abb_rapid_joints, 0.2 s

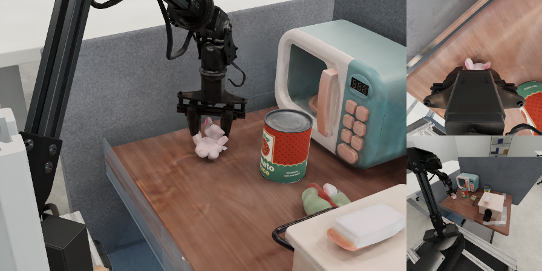R joints 45 36 -3 3 56 -15, 278 283 24, -1 1 -100, 85 -52 -1, 36. Camera 12 -352 423, 32 80 -51, 93 -37 0
MoveAbsJ [44.7,35.6,-3.0,2.6,56.1,-15.1], vmax, fine, tool0;
g_MoveTo 36.1;

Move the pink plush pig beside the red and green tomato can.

MoveAbsJ [45.5,36.8,-3.9,2.1,55.1,-14.3], vmax, fine, tool0;
g_MoveTo 0.0;
